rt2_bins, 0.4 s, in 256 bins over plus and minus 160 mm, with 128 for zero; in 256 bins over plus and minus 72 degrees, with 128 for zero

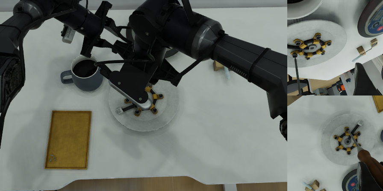R 310 8 272, 6 6 -100, 53 84 8, 21. L 477 72 169, 0 -63 -78, 84 -42 34, 29. Camera 8 34 863, 41 -4 -91, -5 -100 2

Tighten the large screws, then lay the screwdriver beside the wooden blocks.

0 128 129 126 128 128 128 230 128 128 128 128 128 128 179
